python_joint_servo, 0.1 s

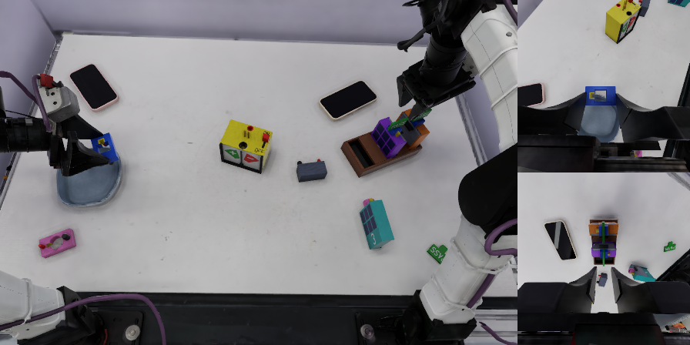R joints 2 118 121 -86 19 68, 404 -314 176, 14 -31 -94, -92 -39 0, 32. L joints 23 97 69 -59 61 84, 330 304 128, 36 -79 -50, -90 -43 3, 62. Camera -2 8 698, 44 -3 -90, 0 -100 3
right.servo_j([0.035, 2.054, 2.105, -1.497, 0.329, 1.185])
right.gripper.move(0.032)
left.servo_j([0.402, 1.694, 1.198, -1.022, 1.059, 1.471])
left.gripper.move(0.062)

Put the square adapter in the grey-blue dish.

left.servo_j([0.524, 1.726, 1.097, -0.887, 1.069, 1.548])
left.gripper.move(0.020)
